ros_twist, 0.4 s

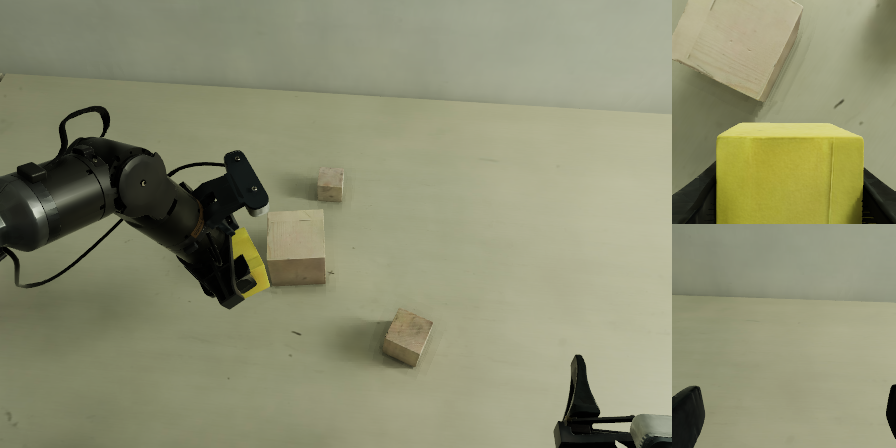R 179 -312 200, 98 -3 -21, -2 -100 8, 100. L 290 111 142, 18 -28 -94, -82 -57 1, 59. Camera -11 -45 702, 55 6 -83, 11 -99 0

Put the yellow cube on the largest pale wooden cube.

right_twist: {linear: {x: 0.000, y: 0.000, z: 0.000}, angular: {x: 0.00, y: 0.00, z: 0.00}}
right_gripper: {position: 0.100}
left_twist: {linear: {x: 0.108, y: -0.057, z: 0.006}, angular: {x: -0.02, y: 0.00, z: 0.02}}
left_gripper: {position: 0.019}
